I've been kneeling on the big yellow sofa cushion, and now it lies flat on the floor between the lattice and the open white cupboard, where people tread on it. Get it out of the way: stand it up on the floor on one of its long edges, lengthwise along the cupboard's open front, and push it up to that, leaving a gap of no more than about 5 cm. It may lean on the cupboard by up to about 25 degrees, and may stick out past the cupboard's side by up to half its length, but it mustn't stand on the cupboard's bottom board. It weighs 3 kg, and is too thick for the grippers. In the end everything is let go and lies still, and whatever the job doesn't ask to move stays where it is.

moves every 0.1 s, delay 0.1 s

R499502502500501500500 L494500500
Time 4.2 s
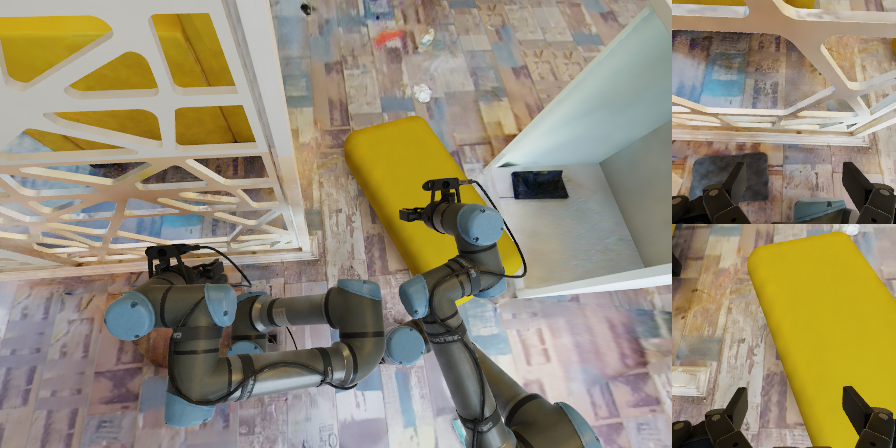C570 R567698332493587548599501513087 L415701292497587549599497511088

R497503504500502500500 L489500499
R493508511500505501500 L473500498
R490511515500507501500 L462500497
R487516520500508501500 L450500497
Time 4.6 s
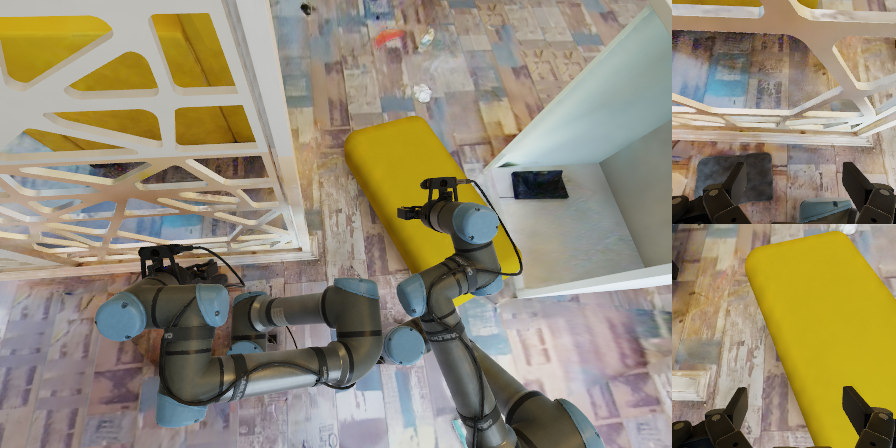C570 R565701335495587548600502507087 L408701291497587549599497511087

R486516520500509501500 L447500497
R482520526499512501500 L445500497
R480523529499515502500 L445499496
R477526533499517502500 L445499496
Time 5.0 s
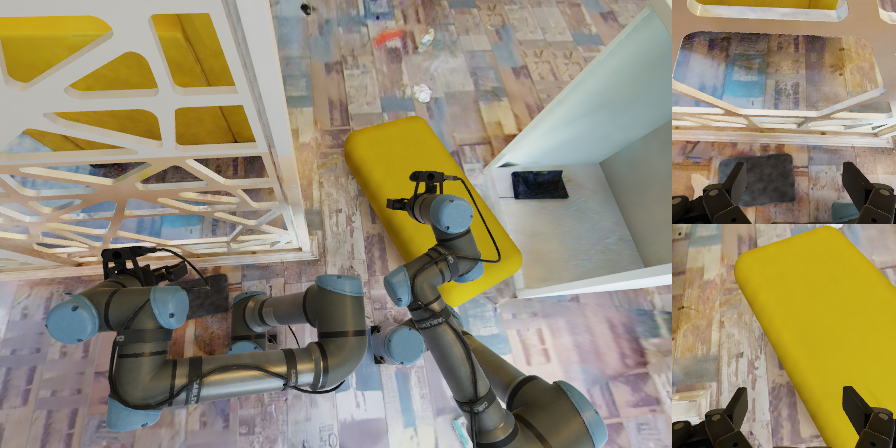C570 R559707344501588548600503493087 L388701290497587549599497511087

R478527533500517502500 L445499496
R477527534500518502500 L452500497
R477527534500517502500 L458499497
R477526534499518502500 L472499498
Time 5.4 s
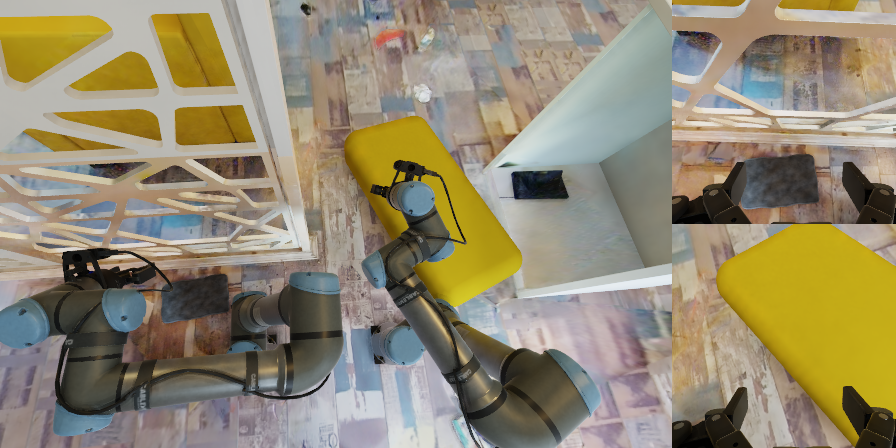C570 R551718355509588547595506470087 L371701288497587549599497511087

R477525534499517502500 L480499499
R477525534499518502500 L492500499
R476526534500517502500 L496499500
R476525534500518502500
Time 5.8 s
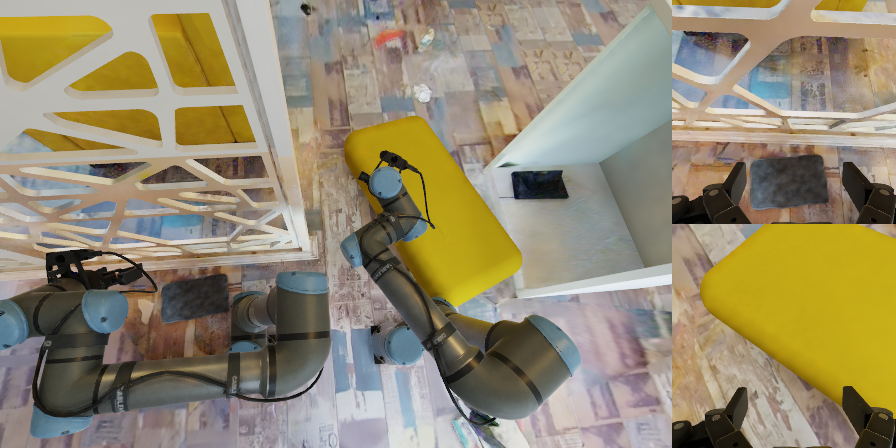C570 R542727368517589543586508450087 L366701288497587549599497511087

R476526534500517502500
R477525534500518502500
R477526534500517502500
R479522529500515502500
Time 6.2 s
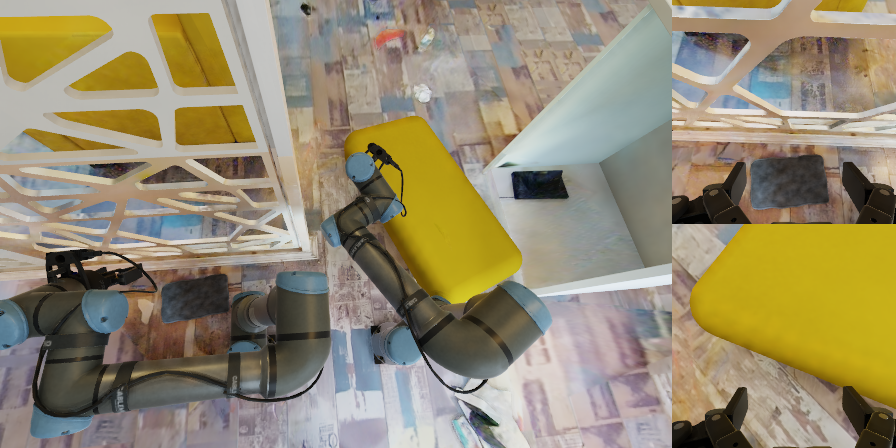C570 R534737380524589538573510432087 L366701288497587549599497511087

R482520525499513501500
R488513517499509501500
R492509512500506500500
R496503505
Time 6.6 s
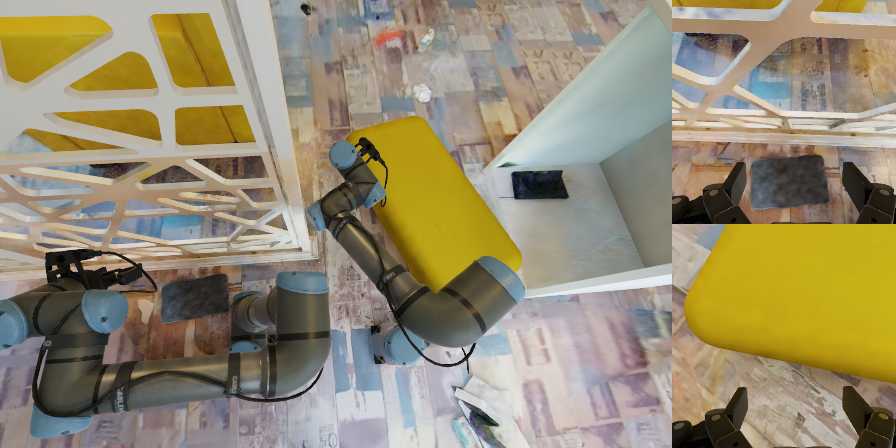C570 R529742387527590534563510423087 L366701288497587549599497511087

R498501503
hold
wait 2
R499505501
R499511501
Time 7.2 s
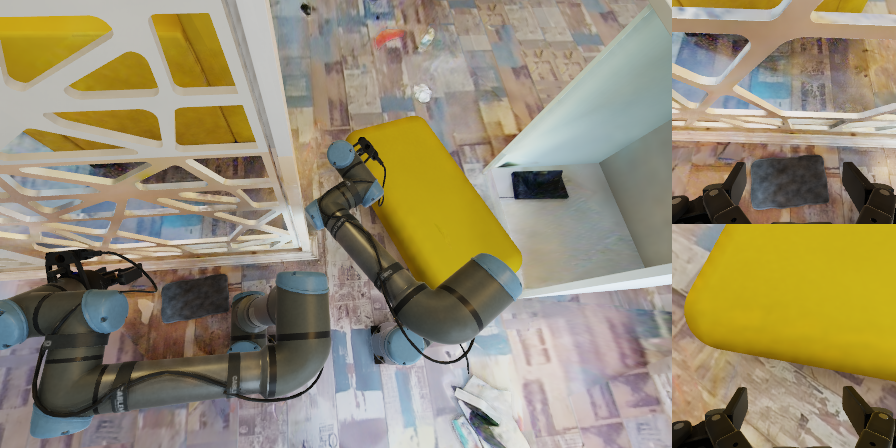C570 R529743387528590534562510423087 L366701288497587549599497511087

R499526501
R499538501
R499548501
R499551501
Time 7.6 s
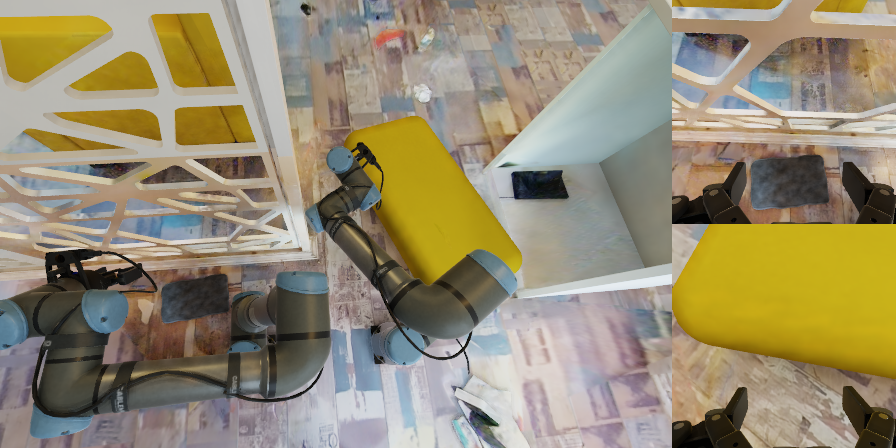C570 R528755388528590534562510423087 L366701288497587549599497511087

R499553501
R499554501
R502545503
R505536504
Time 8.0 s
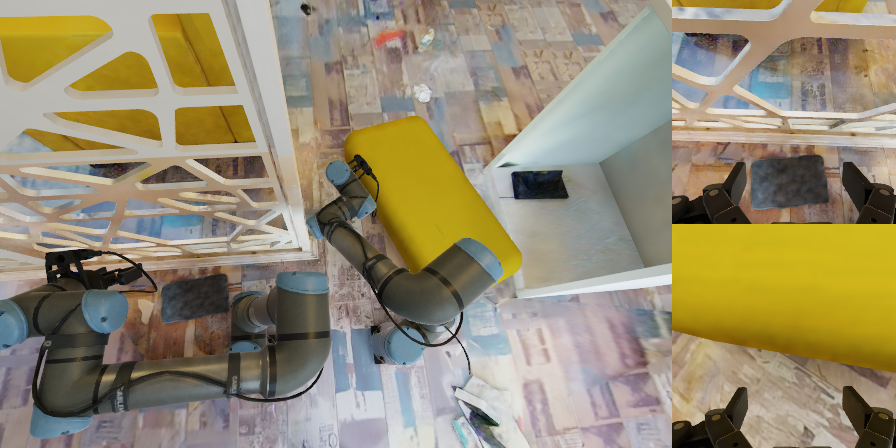C570 R528773389528590534563510423087 L366701288497587549599497511087

R513520507
R520512509
R524505515500502501500
R523506519500503501500
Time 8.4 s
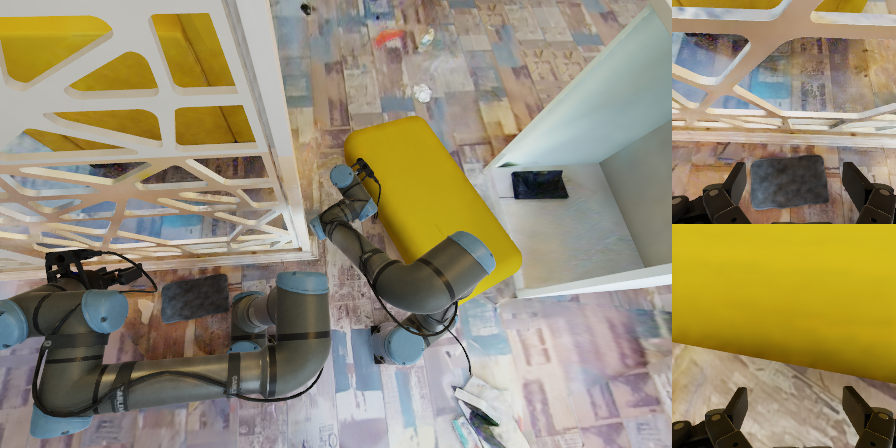C570 R534779392528590534562510422087 L366701288497587549599497511087

R523507524501505501500
R525508526501505499500
R527509527502507498500
R526509526502507496500
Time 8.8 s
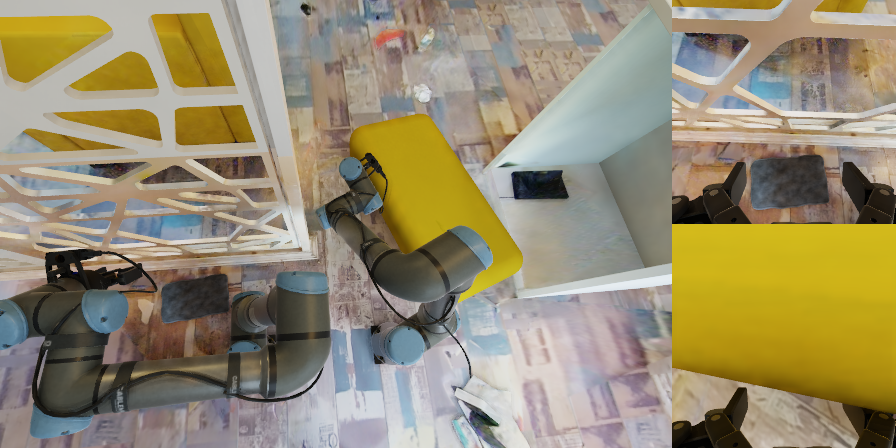C570 R541781401530589533557511419087 L366701288497587549599497511087

R528511525501507495500
R529511525500507494500
R530511524500508492500
R529511523500509491500
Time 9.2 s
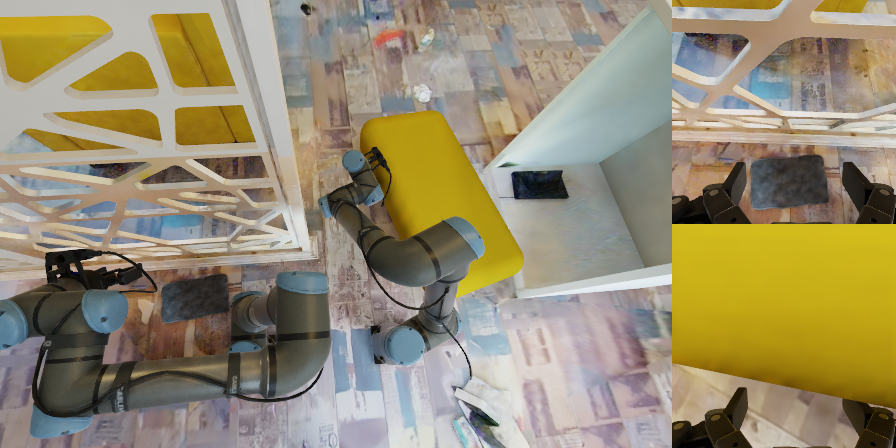C570 R551785410539587532551509414087 L366701288497587549599497511087

R527510519499508492500
R525509516498507493500
R518506510498505495500
R513504507499504496500
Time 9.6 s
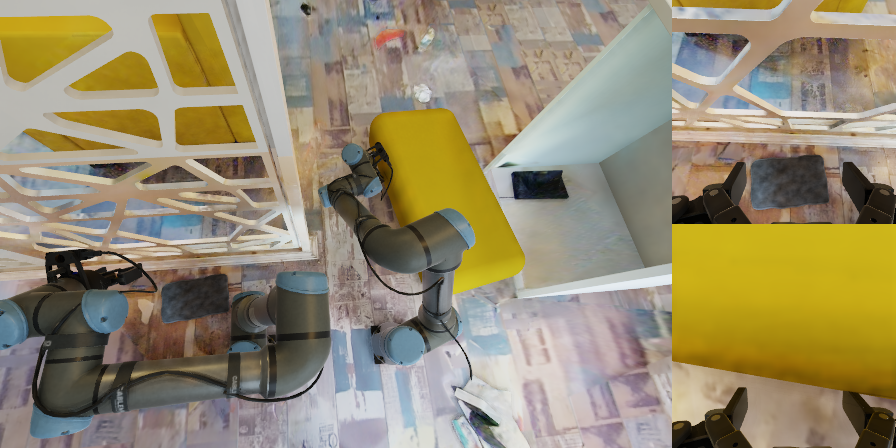C570 R559788417549583526543503410087 L366701288497587549599497511087

R504502500
R499502496
R491502487
R484501480
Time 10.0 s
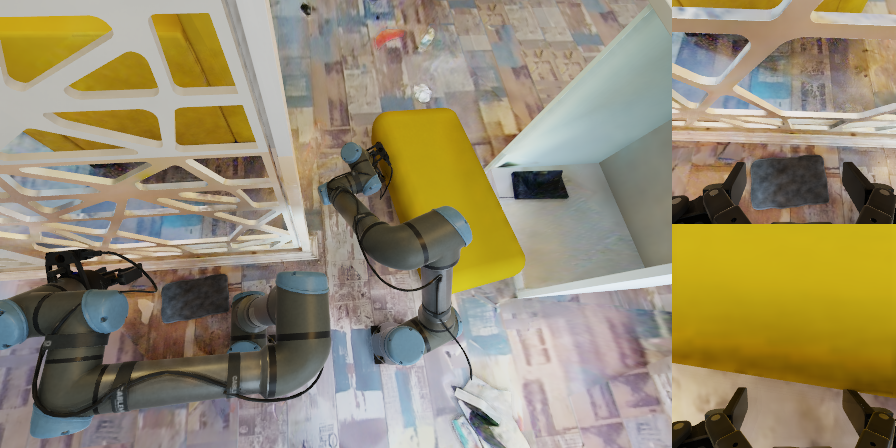C570 R558789416551582525542502409087 L366701288497587549599497511087

R491500467501500498500
R501501458502501497500
R511501448502501495500
R514502445502501495500
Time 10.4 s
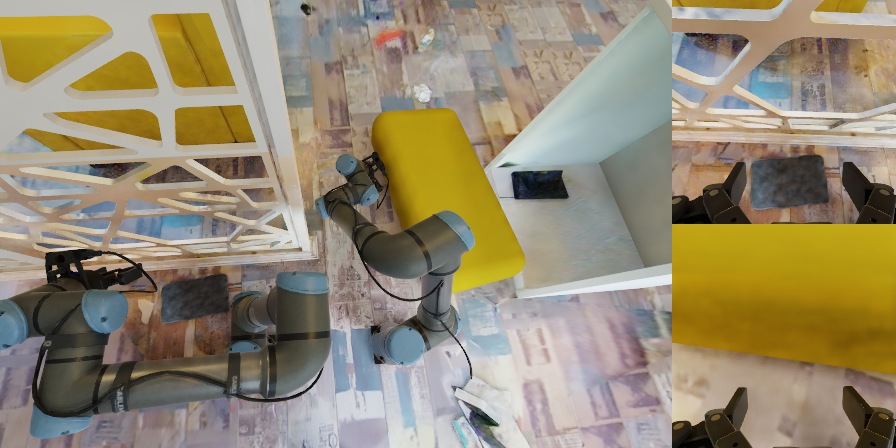C570 R558790402554580526541502409087 L366701288497587549599497511087

R516502443502501494500
R516502444503501494500
R516503445503502492500
R516505445504502490500
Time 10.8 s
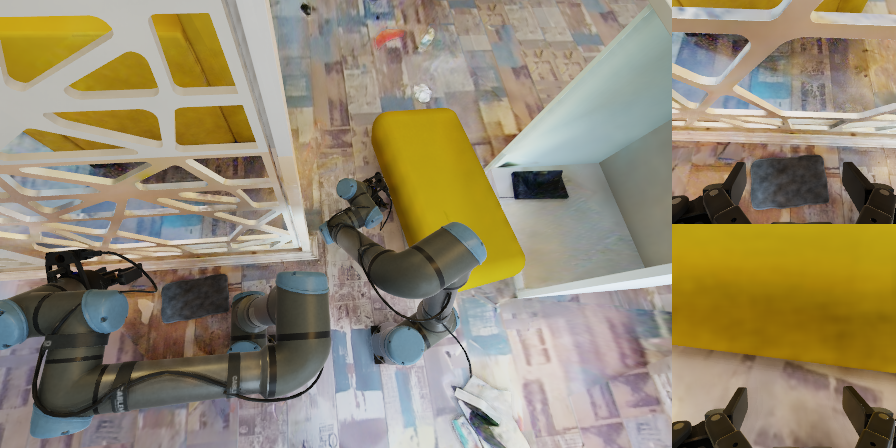C570 R564792381561575527540501408087 L366701288497587549599497511087

R516506447505502487500
R515506447505502486500
R515506449505503486500
R515506448505503487500
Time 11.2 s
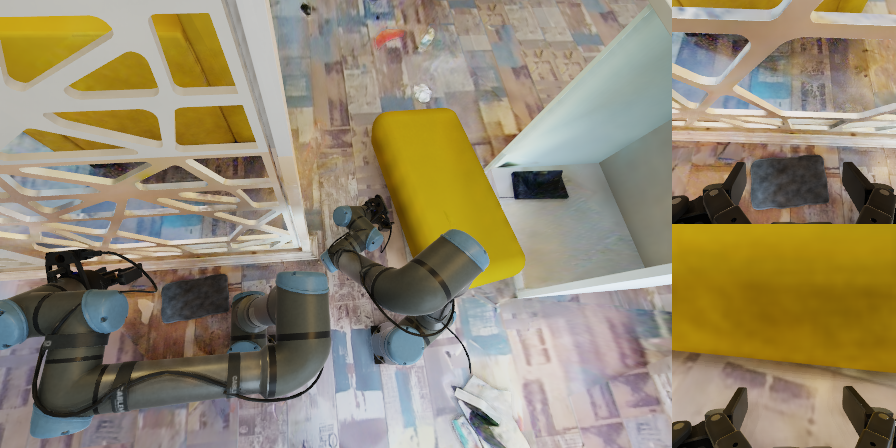C570 R569794361573561529537500407087 L366701288497587549599497511087

R511508463504502491500
R507510477502501495500
R502510493
R501508496
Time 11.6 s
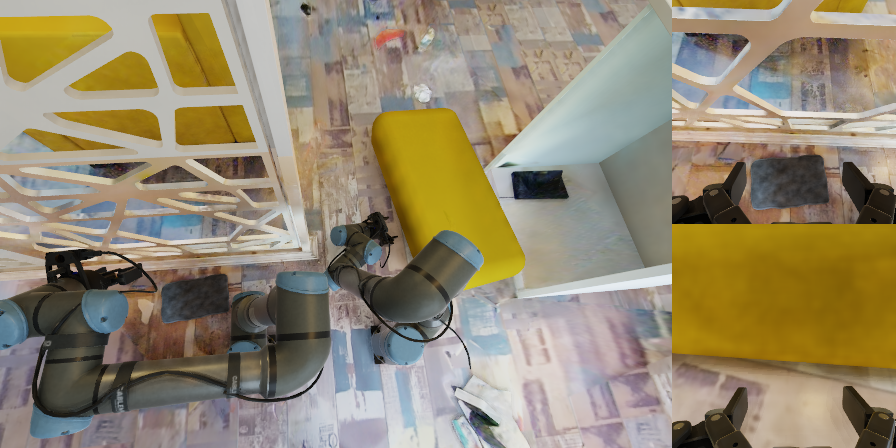C570 R573798351579554530535500406087 L366701288497587549599497511087

R500504500
hold
hold
hold
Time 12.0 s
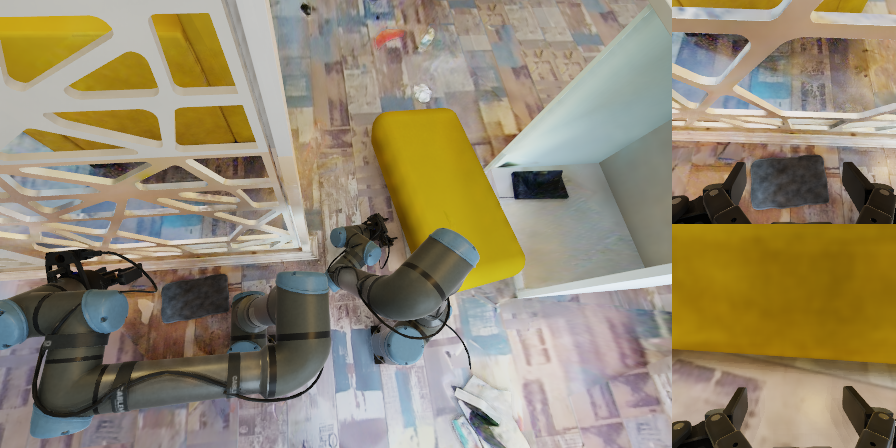C570 R572799351579554530535500406087 L366701288497587549599497511087

hold
R503502500
R505504500
R509508501500500499500
R511511502
R515509501500499499500
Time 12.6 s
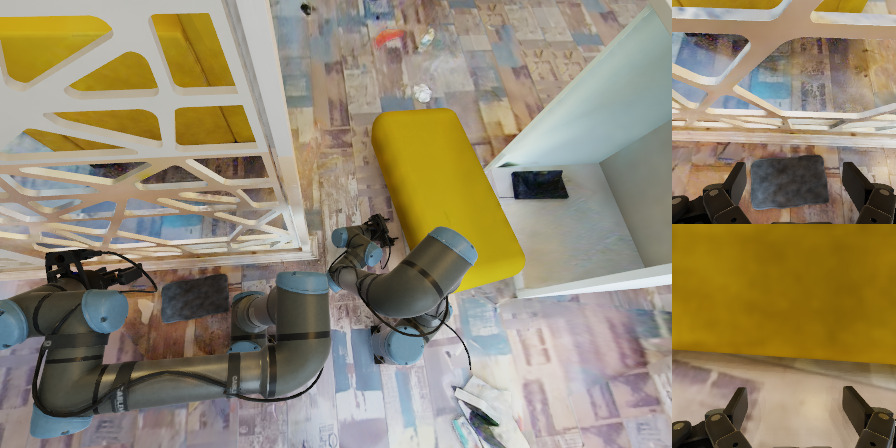C570 R575801352579553530535500406087 L366701288497587549599497511087

R518504500500498499500
R520500499500497499500
R520500499
R520500499500497500500
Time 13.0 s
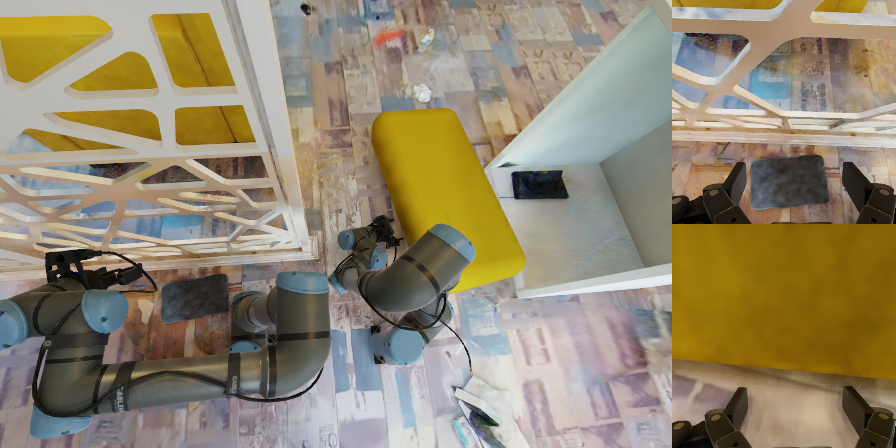C570 R581802352579553532538499408087 L366701288497587549599497511087

R520500499
R520500499500497500500
R520500499
R518500500
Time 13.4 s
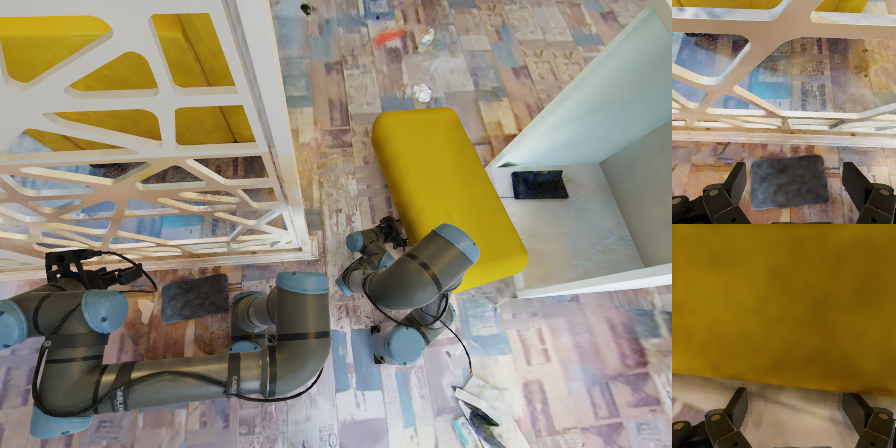C570 R588802351577553535541500409087 L366701288497587549599497511087

R515500501
R510500502
R507500501
R504500501
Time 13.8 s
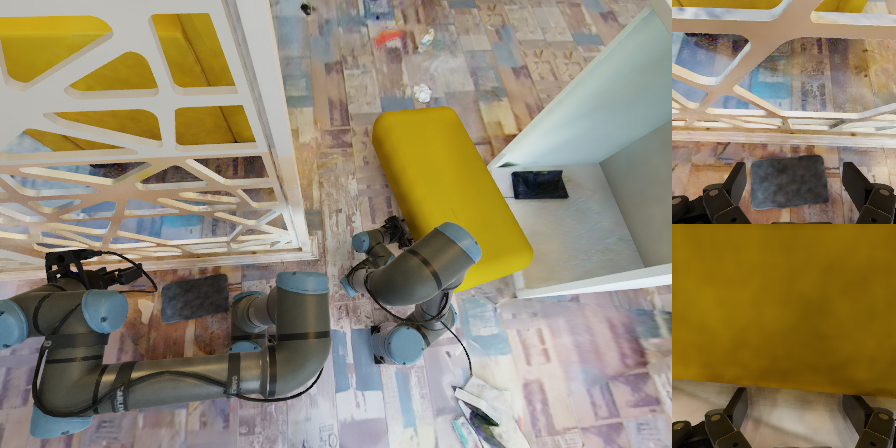C570 R592802352577553535541500409087 L366701288497587549599497511087

R502499500
R501497501499499498500
R501495501497499495500
R501491503495500492500
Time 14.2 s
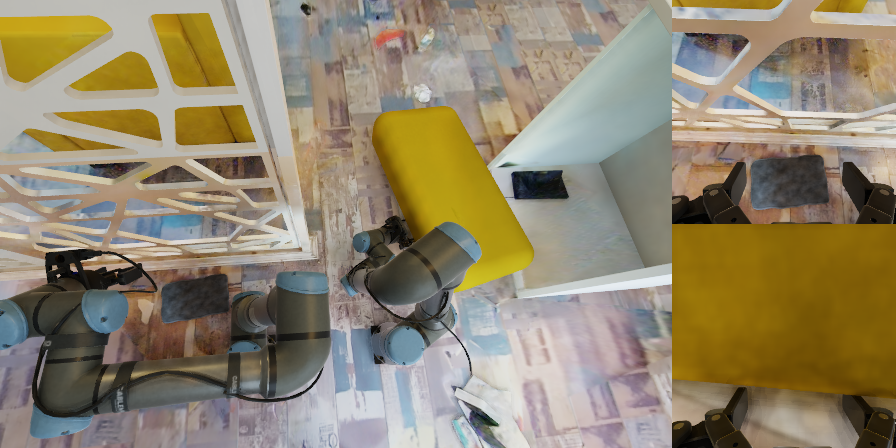C570 R593802352579552534542497409087 L366701288497587549599497511087

R501489504494502490500
R502488505493504489500
R504490504493506489500
R505491504493507490500
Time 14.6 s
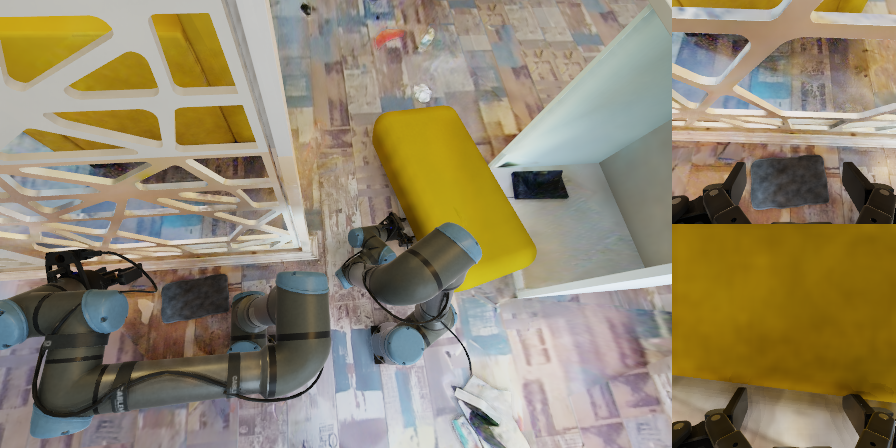C570 R593798353586543527537483408087 L366701288497587549599497511087

R506492503493508491500
R506492502492509491500
R506493502492510492500
R507493501493510492500
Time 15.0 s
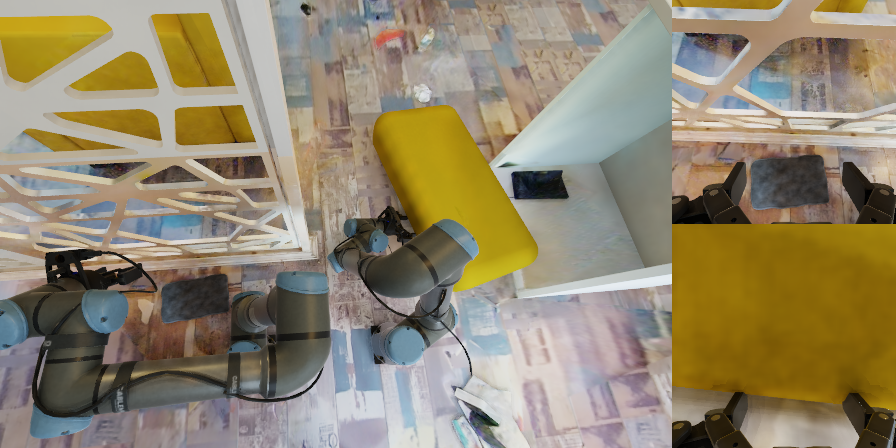C570 R595796354593535513524471407088 L366701288497587549599497511087

R508493500493510492500
R508494499493511493500
R508495499493511494500
R500500500500500500500
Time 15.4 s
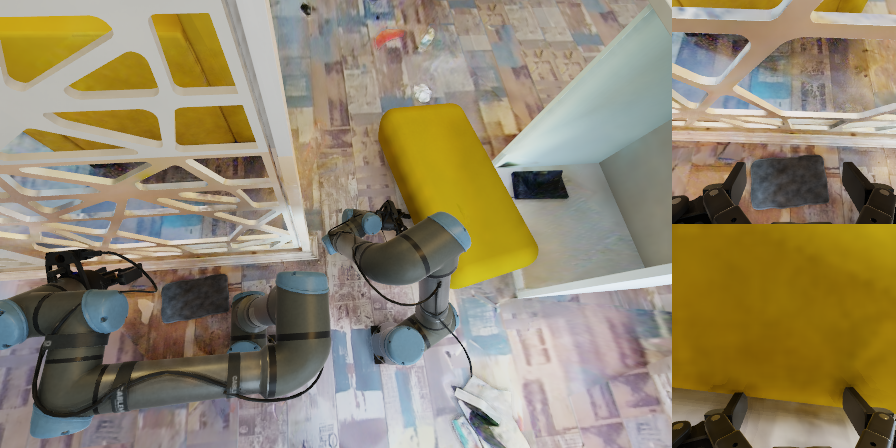C570 R597794354596528502513463408087 L366701288497587549599497511087

R500500500500500500500
R493506496502495502500
R496503498502496501500
R496501501
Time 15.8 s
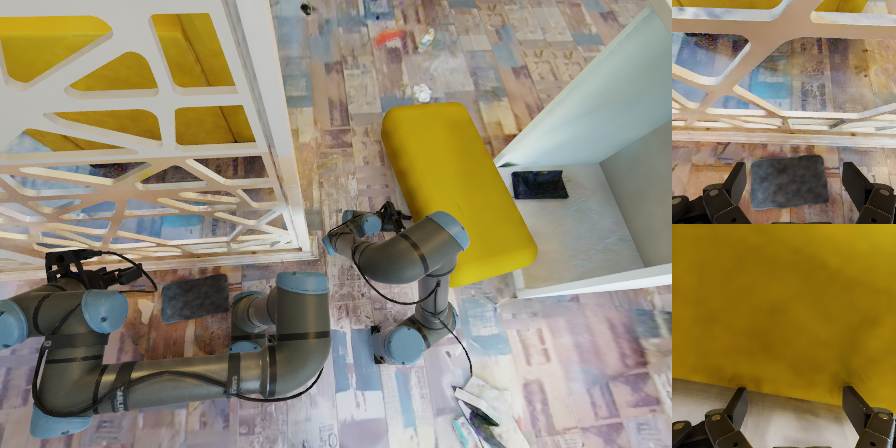C570 R596795353596528502512463408087 L366701288497587549599497511087

hold
hold
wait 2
R498500499501499501500
R496500497
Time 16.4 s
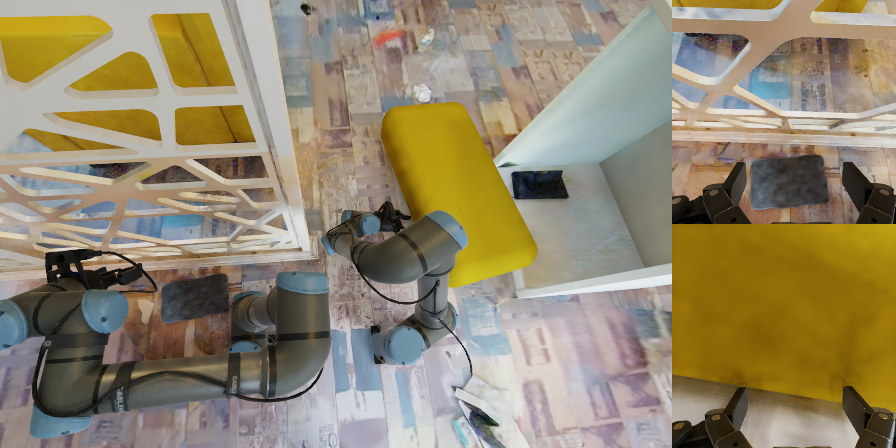C570 R596795353596528502512463408087 L366701288497587549599497511087

R490500494503498504500
R485500492505498506500
R485500492508496509500
R489501494508495509500
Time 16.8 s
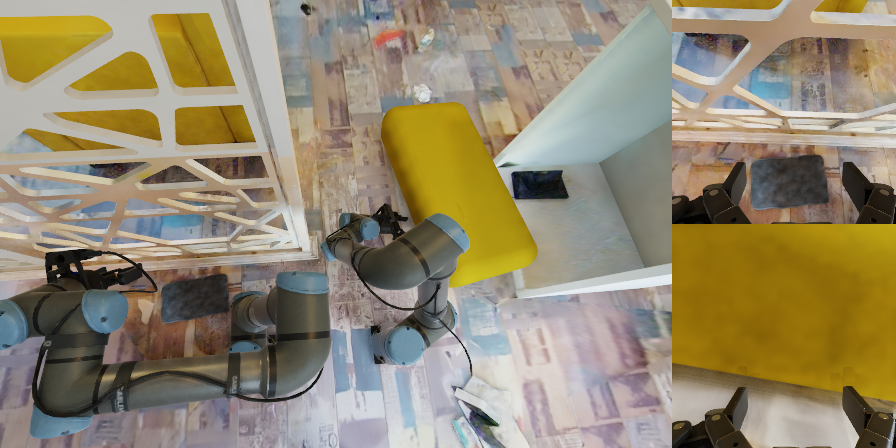C570 R591795351594534506518469407087 L366701288497587549599497511087

R494503496510494511500
R496506498510494511500
R500507499511494512500
R501507501511494512500
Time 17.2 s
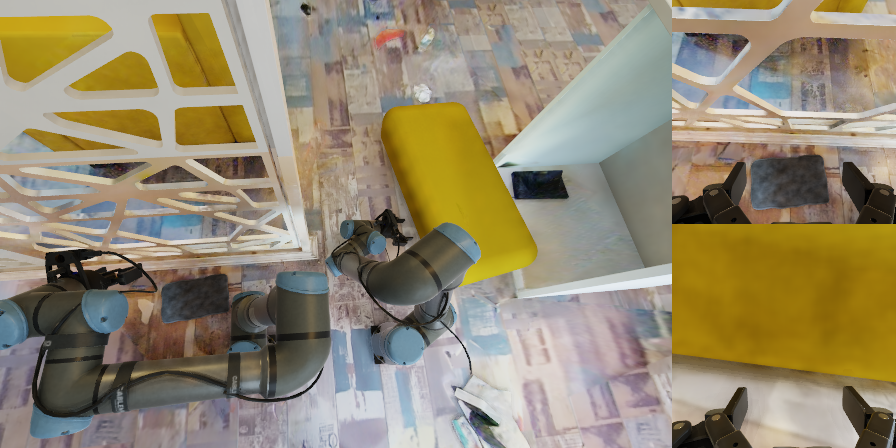C570 R590798350588545518528484405087 L366701288497587549599497511087

R502505501510495511500
R502504501509496509500
R502503500506497506500
R502502500504498504500
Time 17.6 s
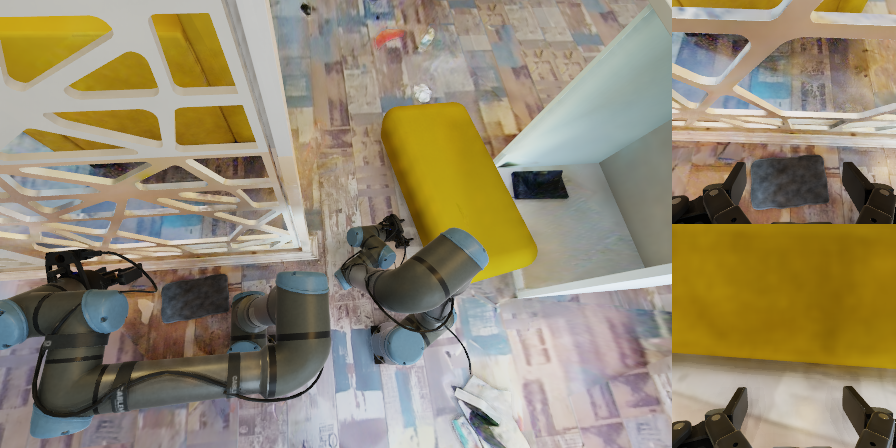C570 R590800350580552529535499406087 L366701288497587549599497511087

hold
hold
hold
hold
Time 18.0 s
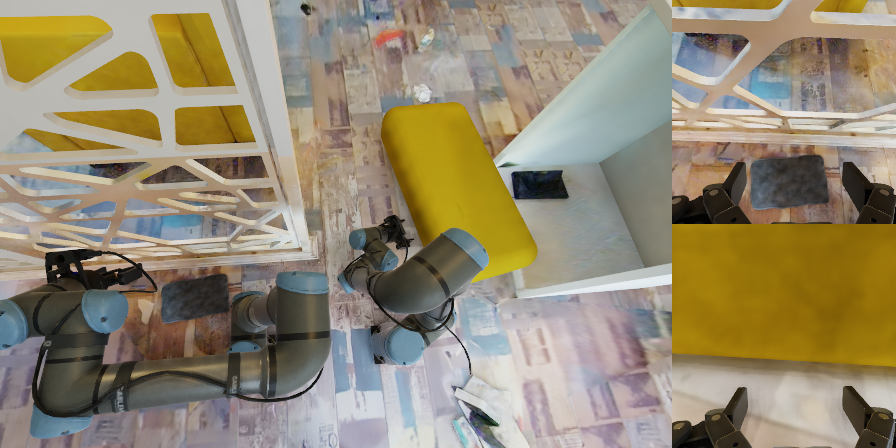C570 R590800350579553530535500406087 L366701288497587549599497511087

R503501499
R504503499
R509508499
R513511499
R516509500
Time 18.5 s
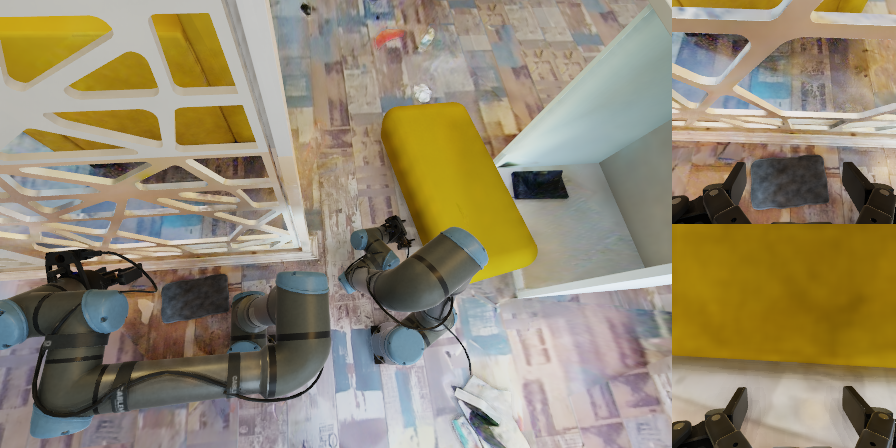C570 R593802350579553530535501406087 L366701288497587549599497511087

R515504502
R514501503
R513500503
R510500502
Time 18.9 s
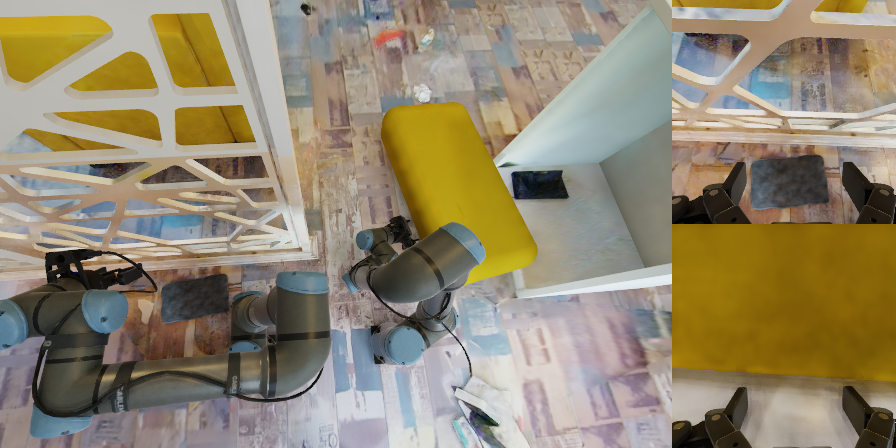C570 R598803351579553530535501406087 L366701288497587549599497511087

R507500502
R503501501
hold
R500499500498500498500
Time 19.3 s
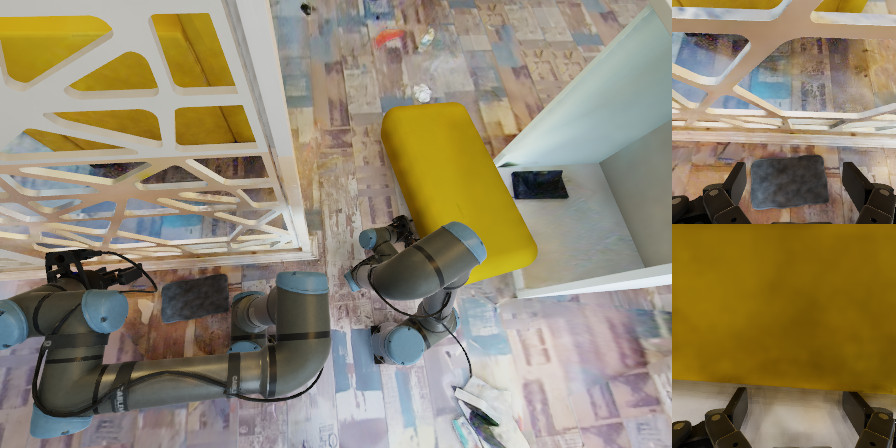C570 R600803351579553530535500406087 L366701288497587549599497511087

R501496501496500495500
R502493502493501492500
R503490503492503490500
R504489502492505489500
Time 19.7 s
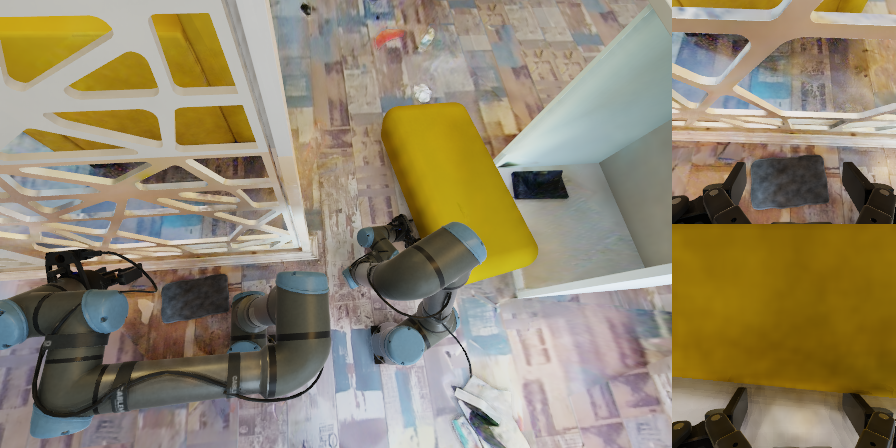C570 R600801352584549525533490406087 L366701288497587549599497511087

R505489502492506489500
R506490502492507490500
R507492502492508491500
R500500500500500500500
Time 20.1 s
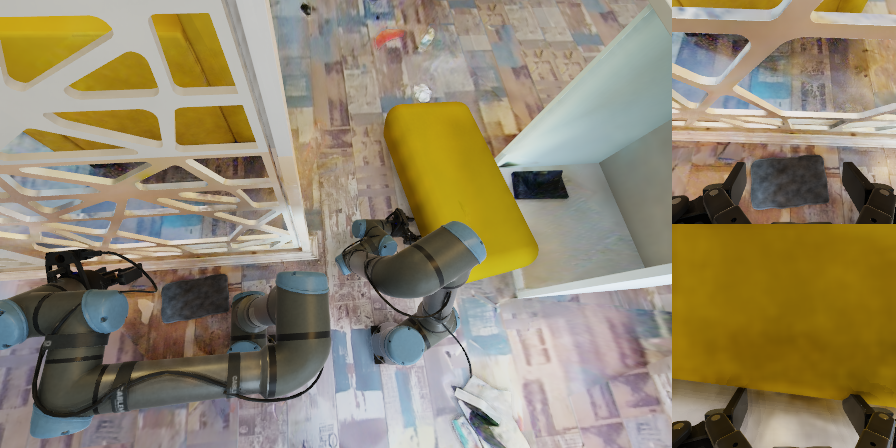C570 R602799351590541516526479406087 L366701288497587549599497511087

R500500500
R495509493502496503500
R496507495502496503500
R496502501
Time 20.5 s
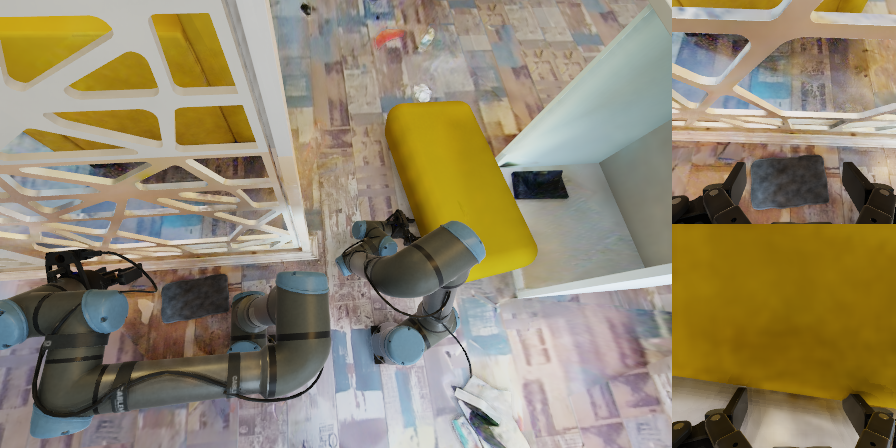C570 R601799351590541515526479406087 L366701288497587549599497511087

hold
hold
hold
R498501499501499501500
R496501498501498501500
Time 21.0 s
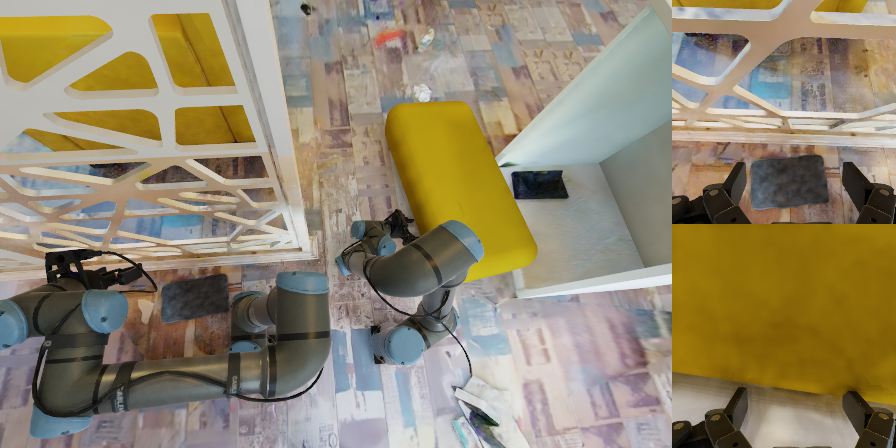C570 R601800351590542516526480406087 L366701288497587549599497511087

R491500496503496503500
R487498494505495504500
R486500491507493506500
R488502489508492507500
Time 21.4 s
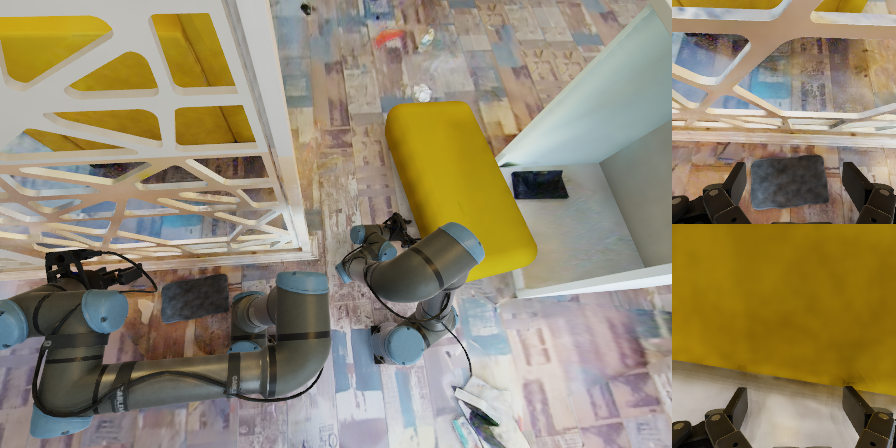C570 R597800349586545523532486406087 L366701288497587549599497511087

R493504489508492508500
R496504490508493508500
R499503493505495505500
R499502495504496503500
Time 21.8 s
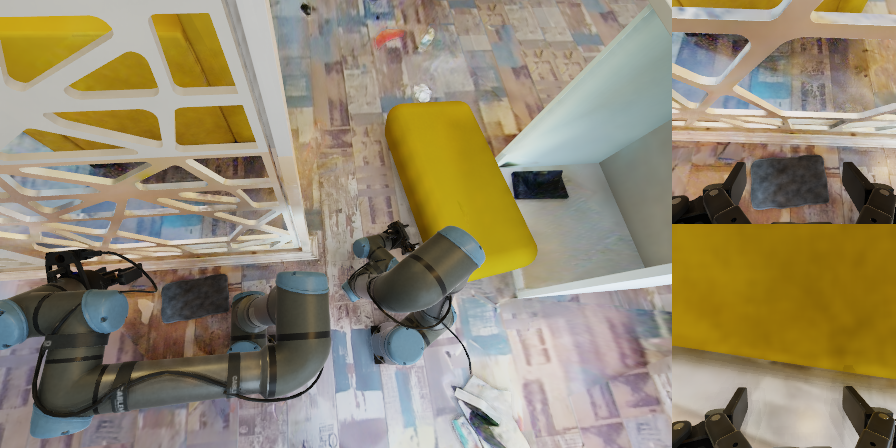C570 R595801345579550535542498409087 L366701288497587549599497511087

hold
hold
hold
hold
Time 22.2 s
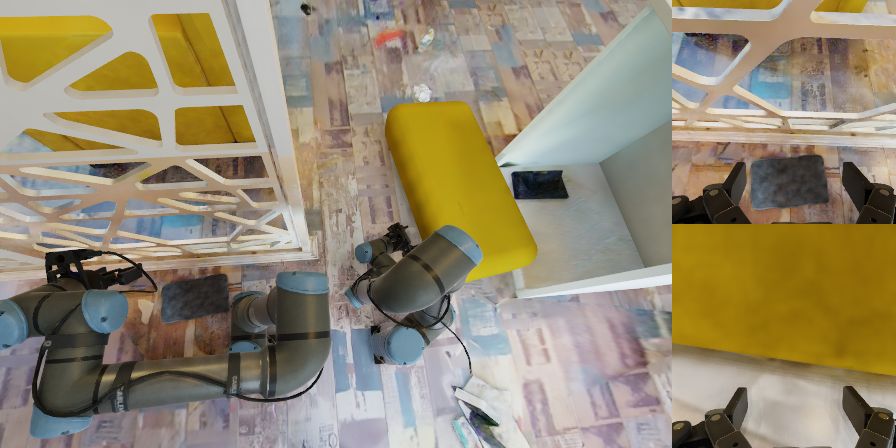C570 R595801344578550538543500410087 L366701288497587549599497511087

R502500501
R503501501
R505501501
R505501501
R505501500
R503501500
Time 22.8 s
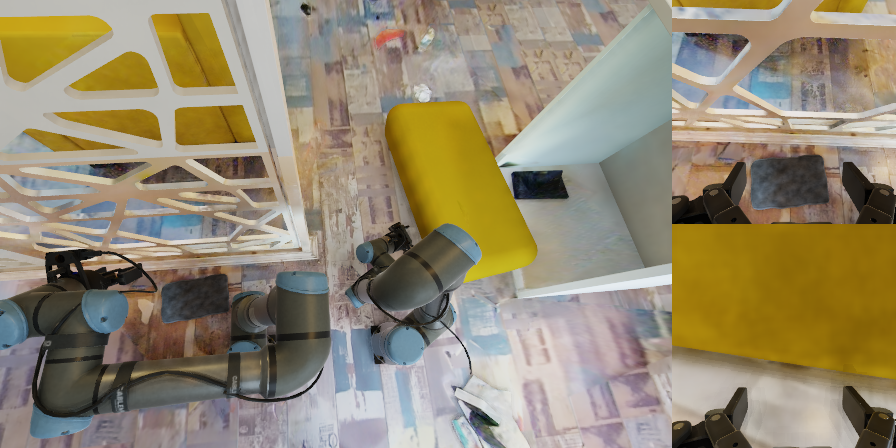C570 R596802345578550538543500410087 L366701288497587549599497511087

R503501500
R504501500
R504501500
R504501500499501501500
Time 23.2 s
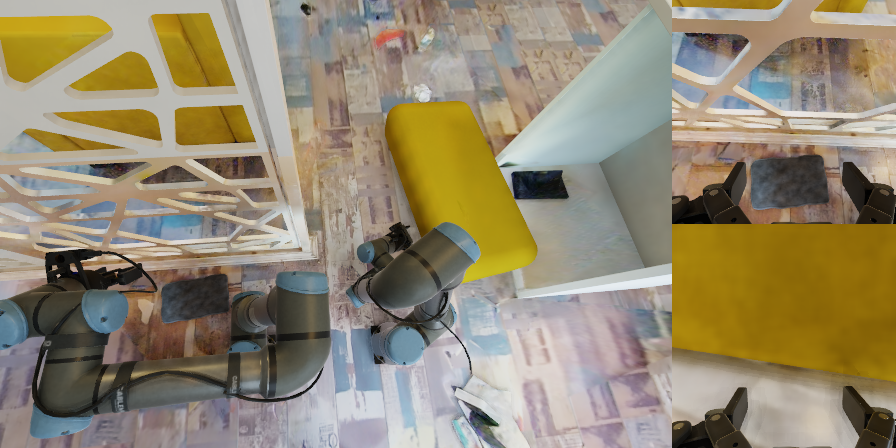C570 R597802345578550538543500410087 L366701288497587549599497511087

R503500500
R503500500
R502500500
R503500500
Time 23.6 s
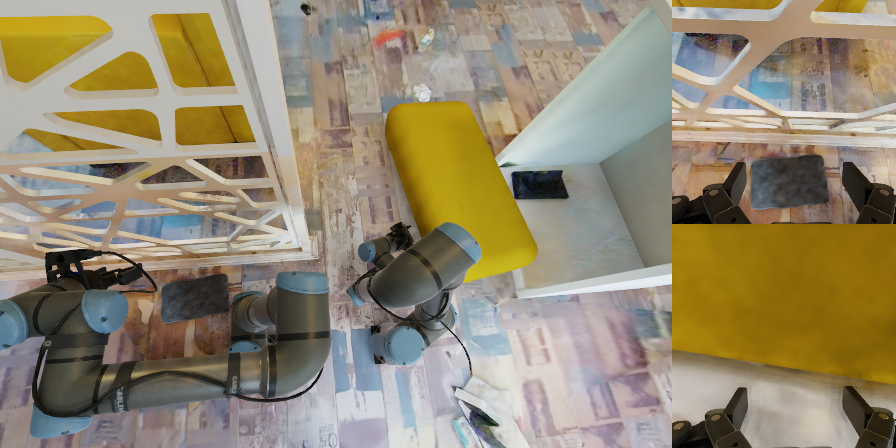C570 R598802345578551537543500410087 L366701288497587549599497511087

R504501500
R504501500
R504501500
R503500500
